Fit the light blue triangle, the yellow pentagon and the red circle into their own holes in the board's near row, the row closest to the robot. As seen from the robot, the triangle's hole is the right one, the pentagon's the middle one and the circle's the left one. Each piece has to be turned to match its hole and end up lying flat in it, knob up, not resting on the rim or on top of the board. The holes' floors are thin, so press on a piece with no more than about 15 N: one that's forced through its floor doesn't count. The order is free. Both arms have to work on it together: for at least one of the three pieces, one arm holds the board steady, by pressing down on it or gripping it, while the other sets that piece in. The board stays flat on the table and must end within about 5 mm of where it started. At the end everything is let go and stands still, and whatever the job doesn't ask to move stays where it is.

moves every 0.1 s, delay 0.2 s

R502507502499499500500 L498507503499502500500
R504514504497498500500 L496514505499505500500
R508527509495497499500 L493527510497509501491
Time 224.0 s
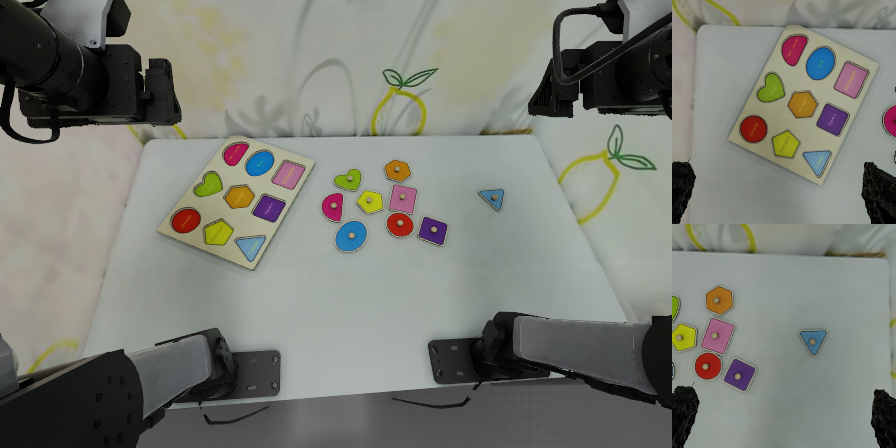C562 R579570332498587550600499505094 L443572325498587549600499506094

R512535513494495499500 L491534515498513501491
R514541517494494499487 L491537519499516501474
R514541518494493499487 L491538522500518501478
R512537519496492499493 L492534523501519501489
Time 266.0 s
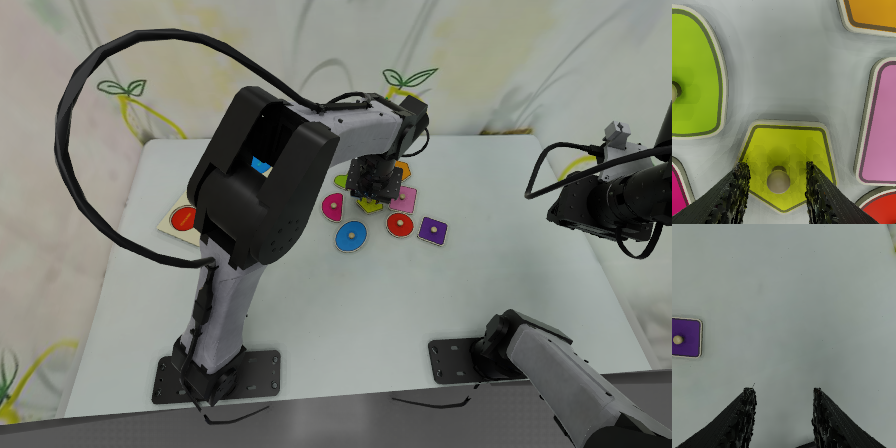C562 R591602308512593535595500468033 L525643342503599514597501477034

L500501500500500501487
L500501499500500501491
L500501499500500500491
L500501500500500501491
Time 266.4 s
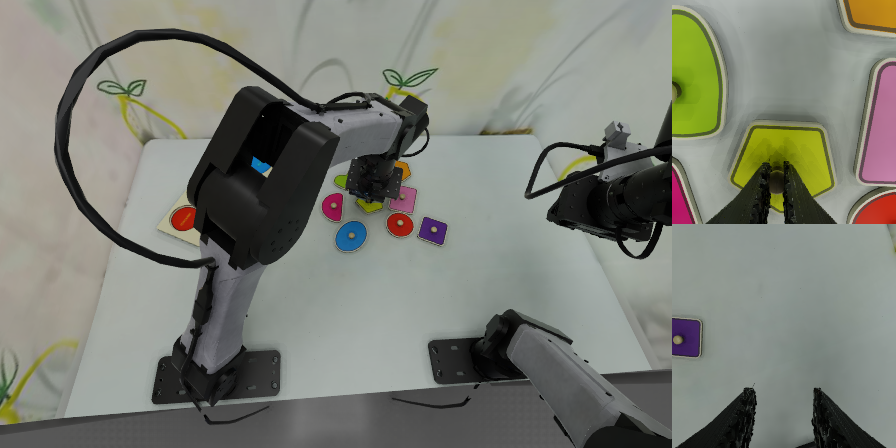C562 R591602308512593535595500468033 L525643342503599515597501477010

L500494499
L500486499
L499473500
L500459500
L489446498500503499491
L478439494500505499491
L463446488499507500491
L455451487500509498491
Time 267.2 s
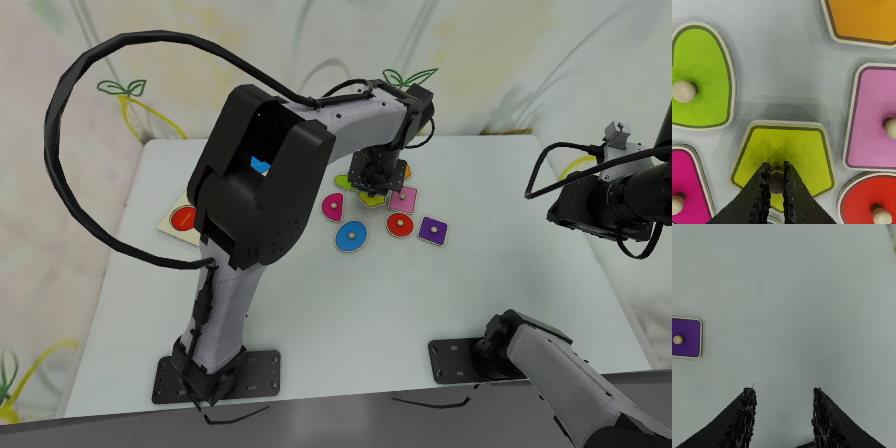C562 R591602308512593535595500468033 L525637342502599514597502477010

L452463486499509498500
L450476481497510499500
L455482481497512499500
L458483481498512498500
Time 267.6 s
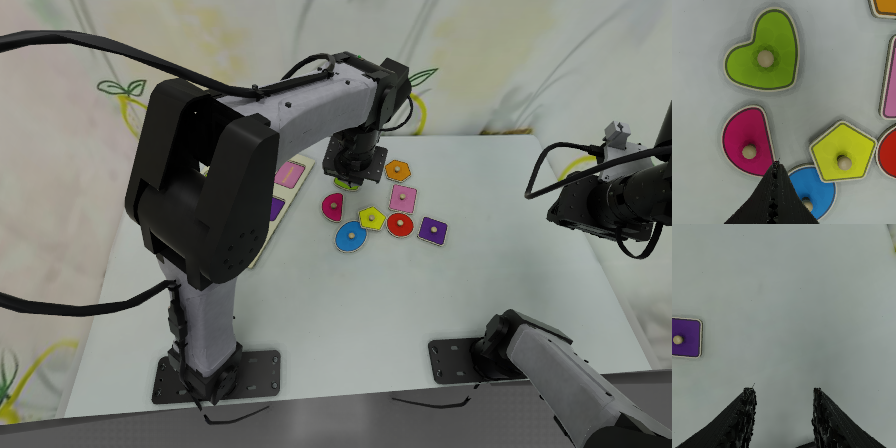C562 R591602308512593535595500468033 L512627340501599515596503473000

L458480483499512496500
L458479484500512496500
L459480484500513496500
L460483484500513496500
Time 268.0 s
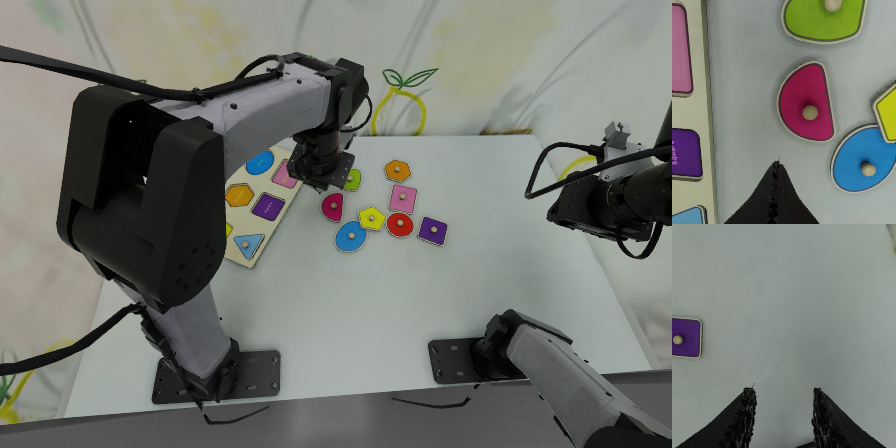C562 R591602308512593535595500468033 L497626336500599511594503466000

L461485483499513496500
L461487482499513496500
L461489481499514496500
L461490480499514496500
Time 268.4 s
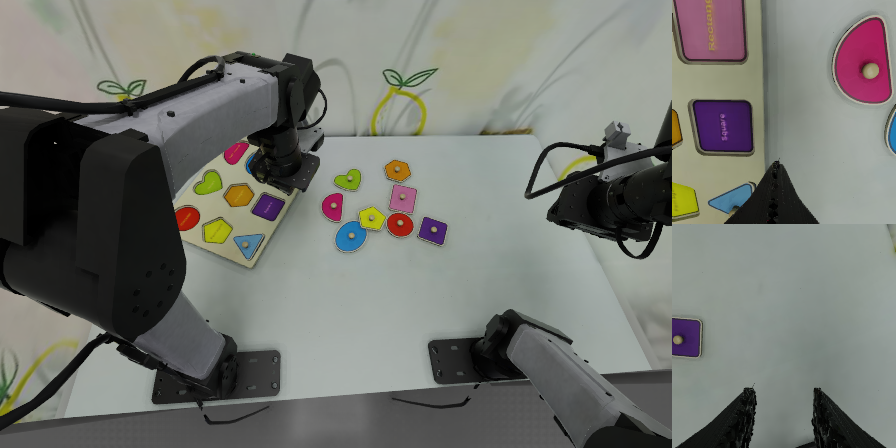C562 R591602308512593535595500468033 L482625333501600510592503460000

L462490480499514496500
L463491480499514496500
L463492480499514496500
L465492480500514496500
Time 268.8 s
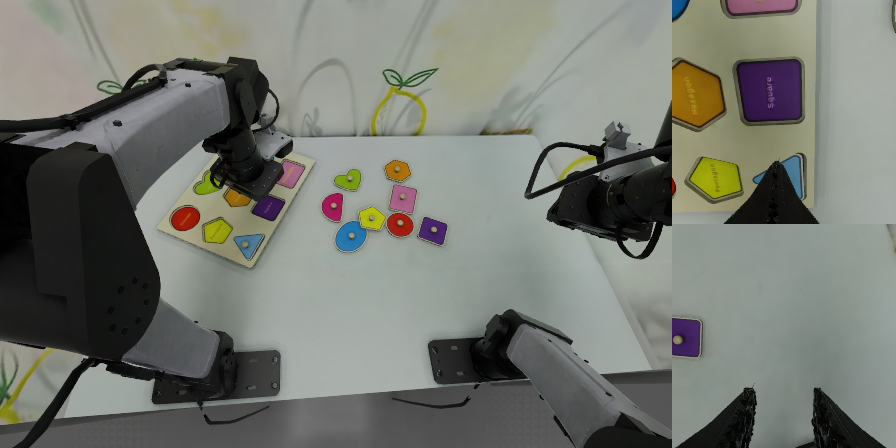C562 R591602308512593535595500468033 L469625330502600508589502454000

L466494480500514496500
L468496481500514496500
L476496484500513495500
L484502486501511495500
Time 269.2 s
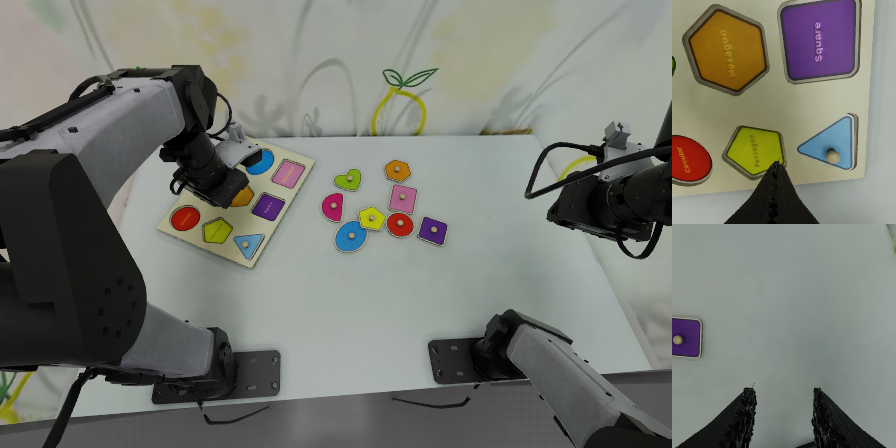C562 R591602308512593535595500468033 L453626326503600505585500447000

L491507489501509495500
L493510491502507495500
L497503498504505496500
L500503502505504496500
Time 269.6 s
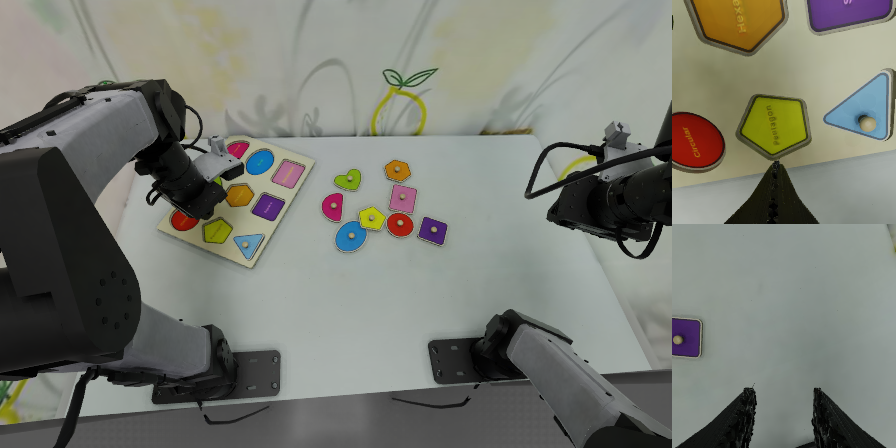C562 R591602308512593535595500468033 L446630321504600502582498442000

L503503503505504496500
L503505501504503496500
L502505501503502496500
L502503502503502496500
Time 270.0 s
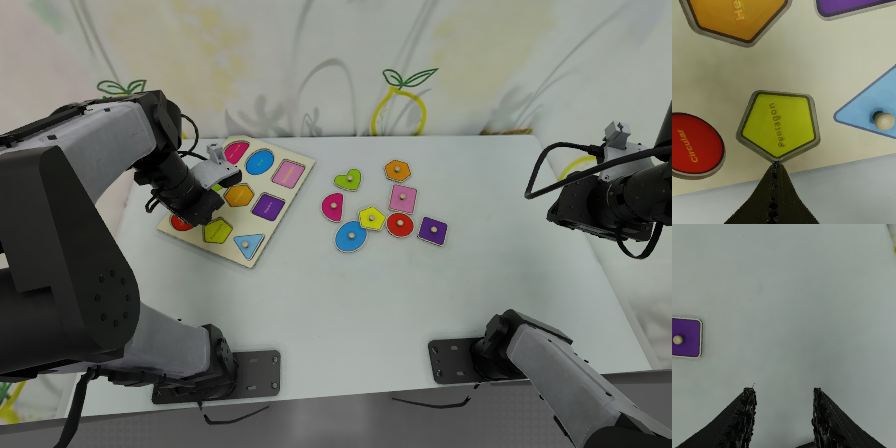C562 R591602308512593535595500468033 L444633321504600503580498440000

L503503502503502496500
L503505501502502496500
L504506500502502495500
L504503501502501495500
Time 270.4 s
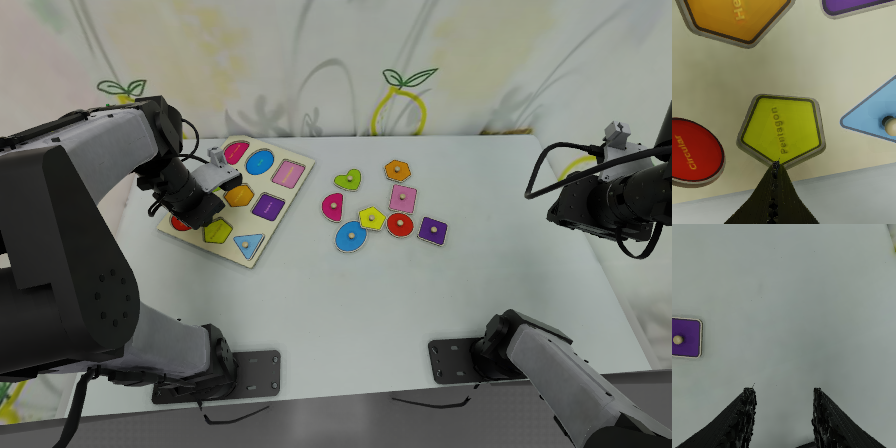C562 R591602308512593535595500468033 L444635321504600504580499440000

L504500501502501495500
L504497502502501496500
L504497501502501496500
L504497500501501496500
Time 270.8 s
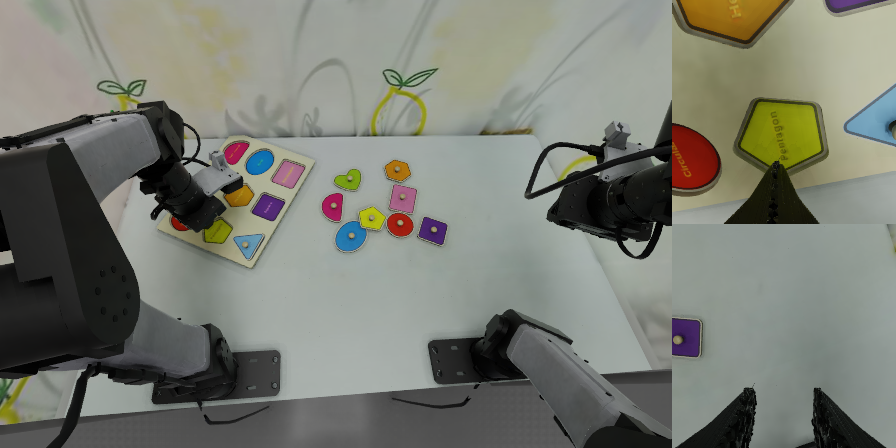C562 R591602308512593535595500468033 L444637321504600504580499440000

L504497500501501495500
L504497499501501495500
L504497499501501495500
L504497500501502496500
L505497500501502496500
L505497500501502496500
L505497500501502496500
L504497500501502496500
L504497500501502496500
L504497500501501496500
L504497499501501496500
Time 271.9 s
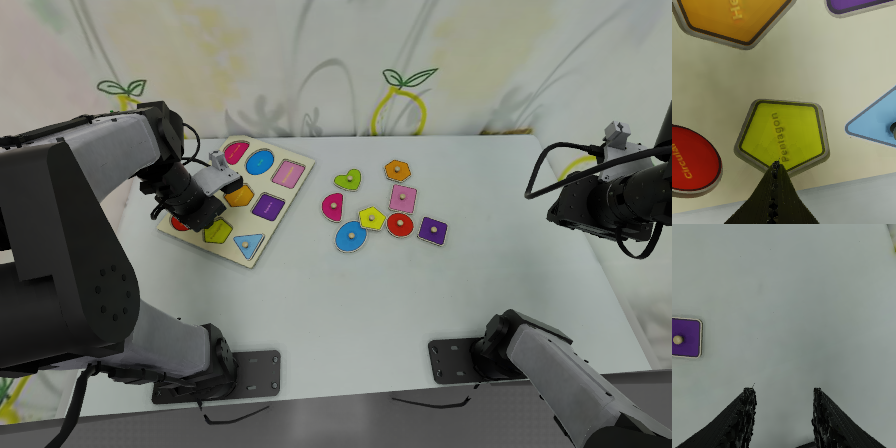C562 R591602308512593535595500468033 L444637321504600504580499440000

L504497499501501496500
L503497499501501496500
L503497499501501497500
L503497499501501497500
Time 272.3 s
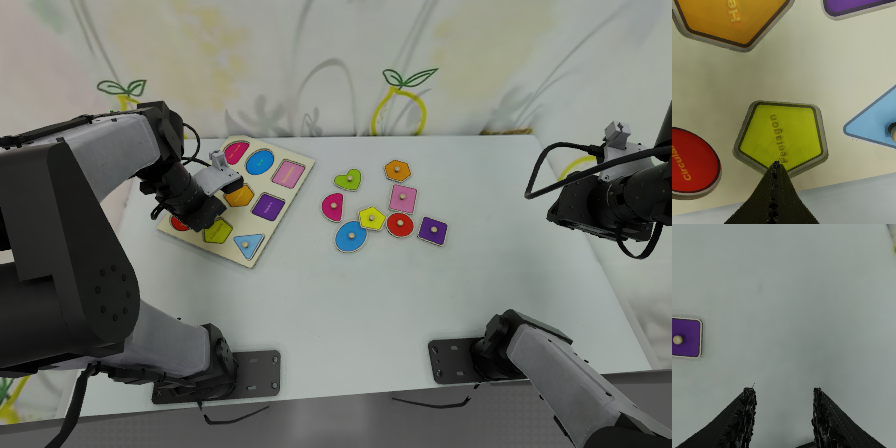C562 R591602308512593535595500468033 L444637321505600504579499439000

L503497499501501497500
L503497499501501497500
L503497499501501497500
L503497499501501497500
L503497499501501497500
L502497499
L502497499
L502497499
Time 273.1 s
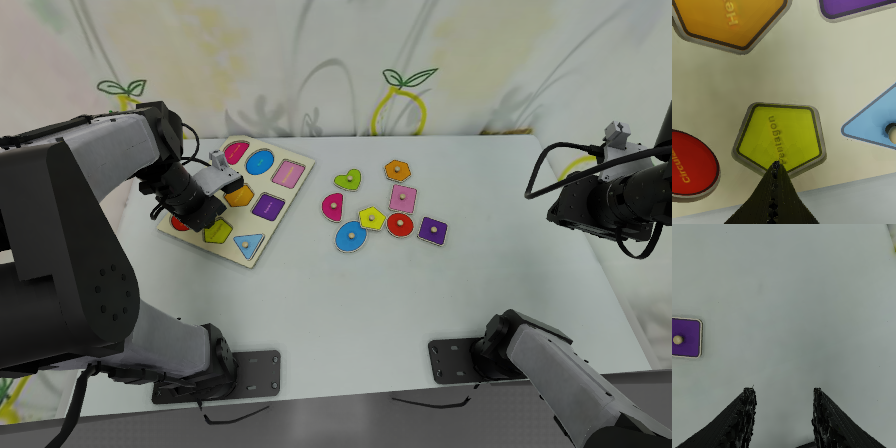C562 R591602308512593535595500468033 L444637321506600505579498439000

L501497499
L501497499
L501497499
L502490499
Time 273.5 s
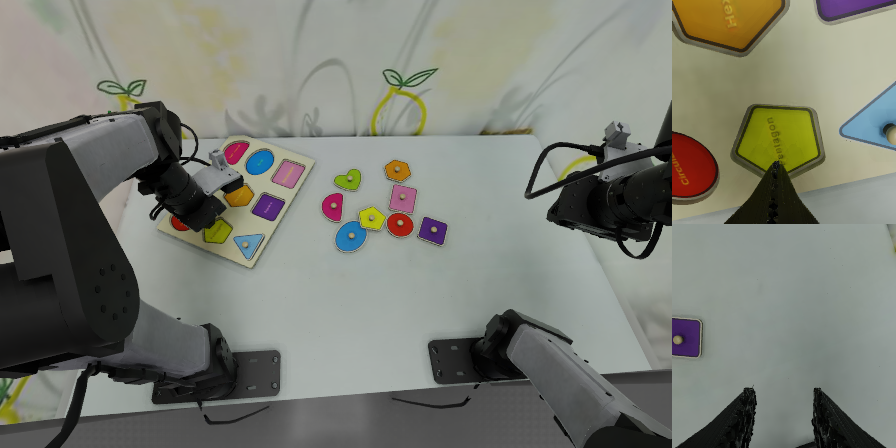C562 R591602308512593535595500468033 L445637321507600505579497439000

L503483499
L509471500500496500500
L514459502502492500500
L525456505503487500514
L535460504503483500505
L535470501501482500500
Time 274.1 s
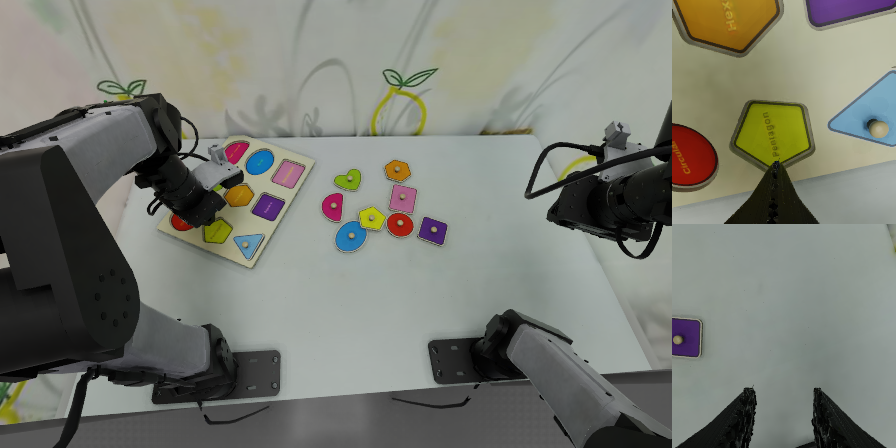C562 R591602308512593535595500468033 L446632322507600505580497441001

L536480501500480500500
L537485504501478501508
L538486506503478502508
L538487509504476502510
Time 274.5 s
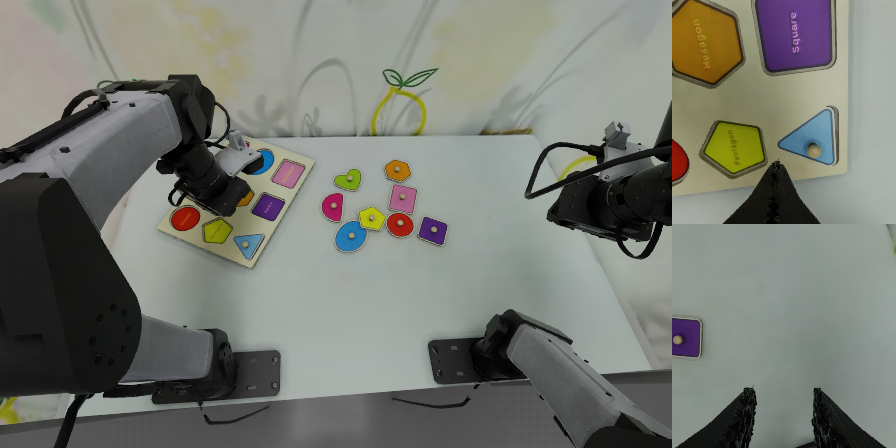C562 R591602308512593535595500468033 L459627323508600506586496450002

L537487512505475503507
L537487515506475503500
L538489517506475503507
L539493518505475503507
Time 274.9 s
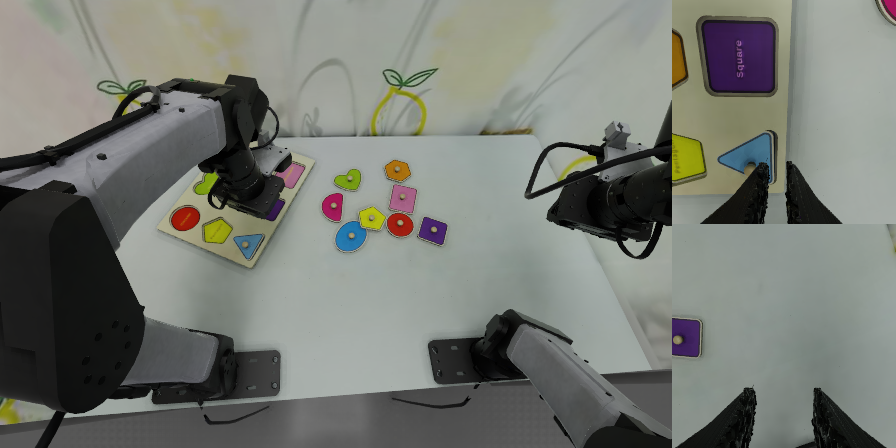C562 R591602308512593535595500468033 L473626322507600506593496464013

L538494518505475503500
L539494518506475503507
L540493518507475502507
L540493518507475502500
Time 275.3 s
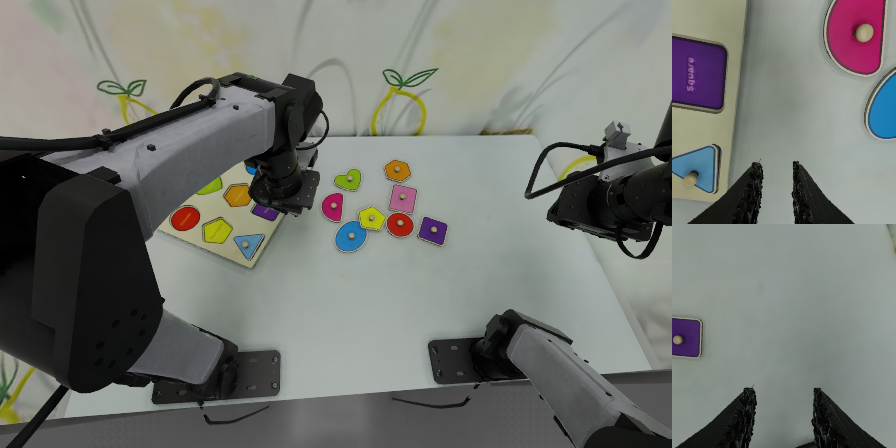C562 R591602308512593535595500468033 L487626323503600506598498480021

L541493518507475502506
L541493519507475502506
L539493517507477502500
L538496515506477503500
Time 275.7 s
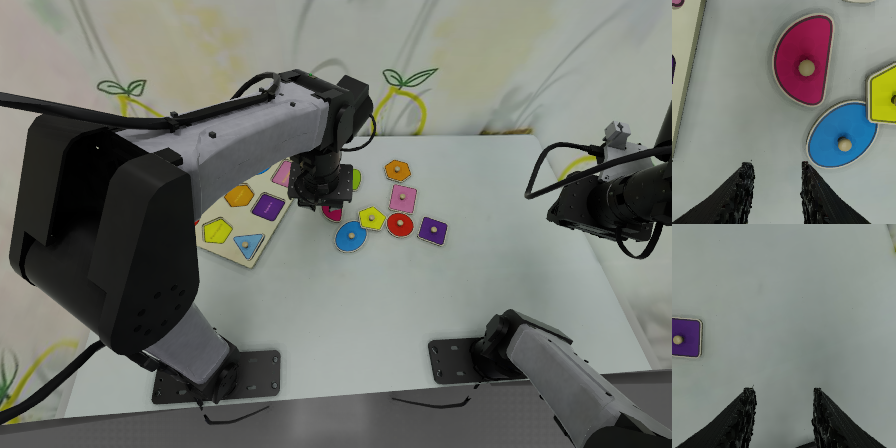C562 R591602308512593535595500468033 L499626326501600508600499495029

L536498512505477504500
L527499509504480504500
L522502507504485504500
L516504506503488504500
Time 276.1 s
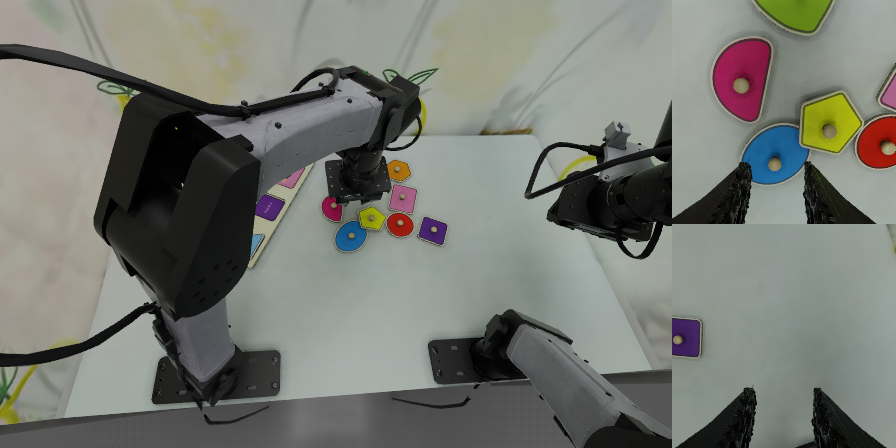C562 R591602308512593535595500468033 L515626330500599512599498514032

L516505507503491504500
L511503506503494504500
L507503505504495504500
L506503505504496504500
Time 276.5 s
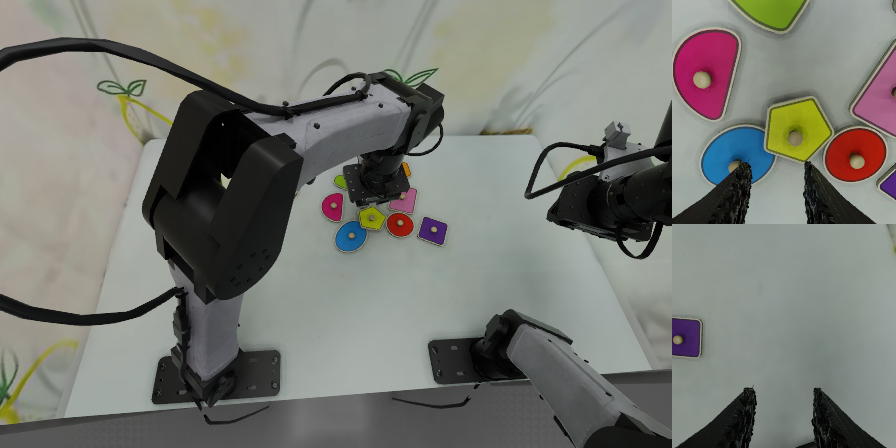C562 R591602308512593535595500468033 L522629331498599511597499523032

L506503506504497504500
L508505507504497503500
L507503507505497503500
L508502508506498502500
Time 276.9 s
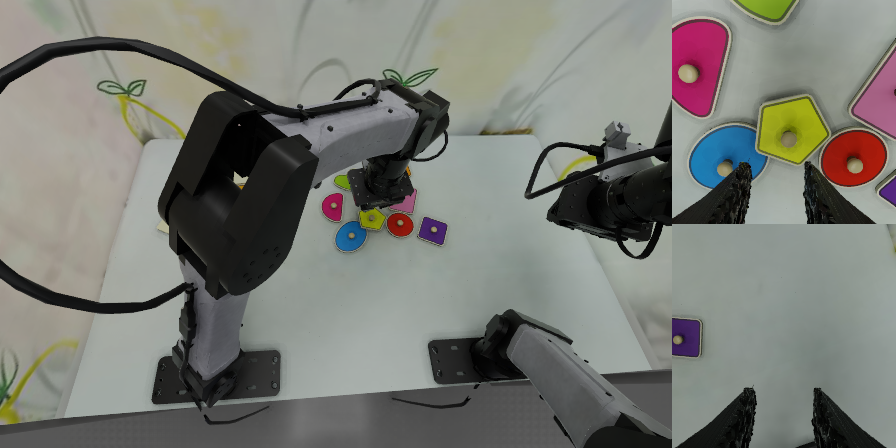C562 R591602308512593535595500468033 L523631330497599510597501524032

L509502509506498502500
L508503510506498502500
L506503509505498502500
L506500510506498502500
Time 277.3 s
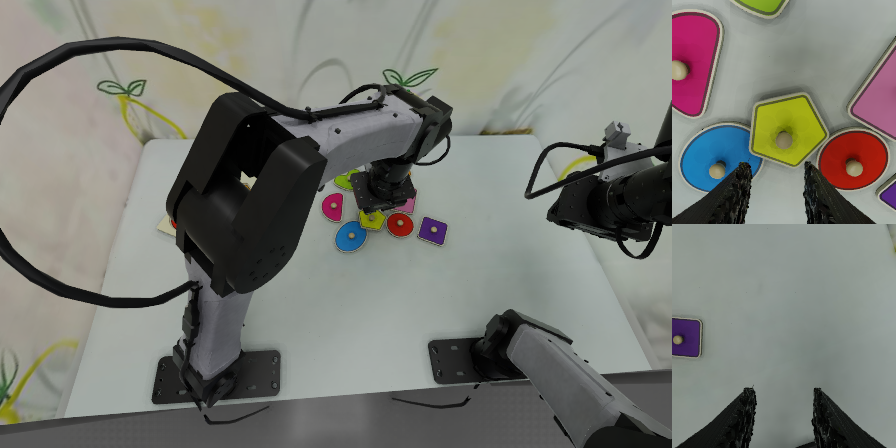C562 R591602308512593535595500468033 L524633330496599510597501525032

L505498509506498502500
L504497509506498502500
L504497509505498502500
L504498508505498502500
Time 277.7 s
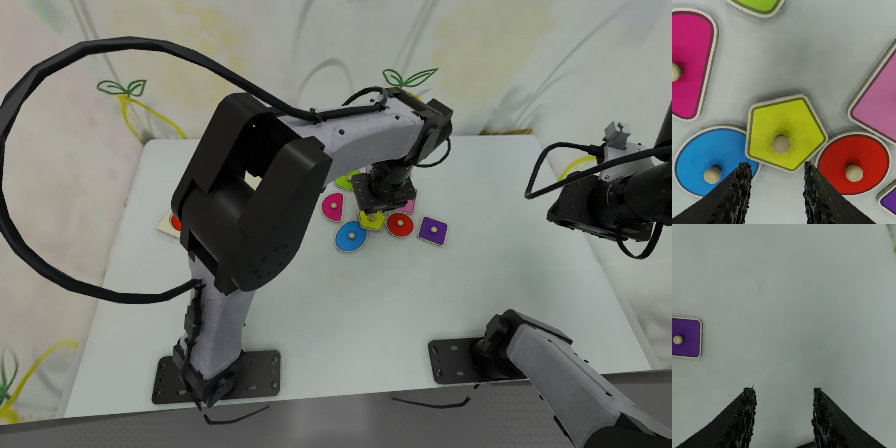C562 R591602308512593535595500468033 L525634330496599510597502525032

L504498508505498502500
L504497508505498502500
L504497508505498502500
L504497508505498502500
L504497508505498502500
L504497508505498502500
L503498507505498501500
L501498505503499501500
L500499504
L500499503
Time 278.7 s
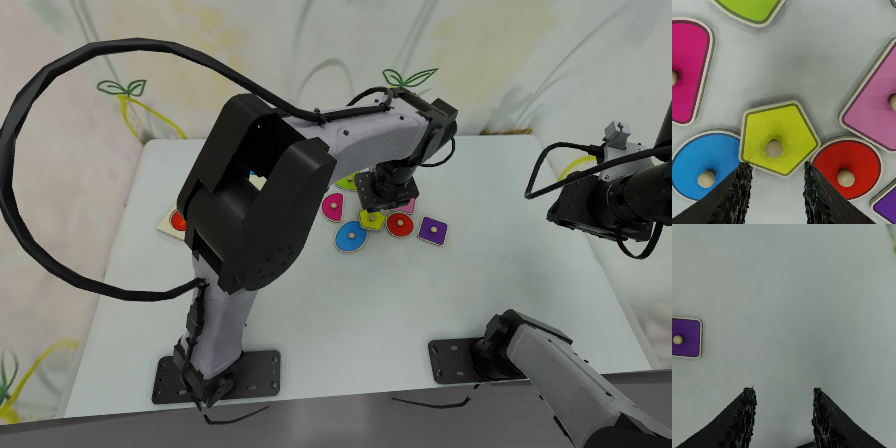C562 R591602308512593535595500468033 L526634331495599513597502526032

L500500502
L500500502
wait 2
L499507500500499502500
L498513499498499503500
L498514498498500504500
L498514498498500503500
